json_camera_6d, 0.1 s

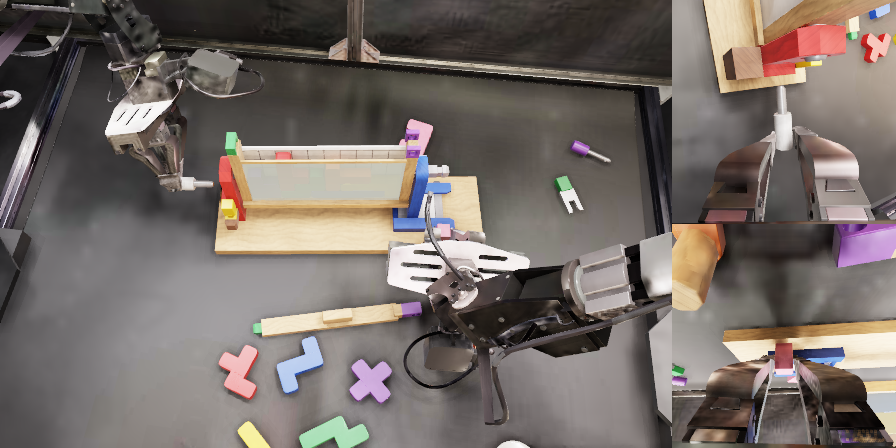R 133 15 728, 2 -28 96, -100 -7 0, 16. L -196 -56 717, 16 80 59, -10 60 -79, 13. Camera 699, -1 -43 -90
{"right": {"position": [0.133, 0.015, 0.728], "rotation": [-0.062, 0.957, 0.282, -0.998, -0.066, 0.003], "gripper": 0.016}, "left": {"position": [-0.196, -0.056, 0.717], "rotation": [0.983, -0.068, -0.174, -0.098, 0.602, -0.792], "gripper": 0.013}}

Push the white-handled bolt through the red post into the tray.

{"right": {"position": [0.135, 0.017, 0.729], "rotation": [-0.059, 0.960, 0.274, -0.998, -0.062, 0.003], "gripper": 0.000}, "left": {"position": [-0.187, -0.052, 0.713], "rotation": [0.979, -0.046, -0.201, -0.139, 0.573, -0.808], "gripper": 0.000}}
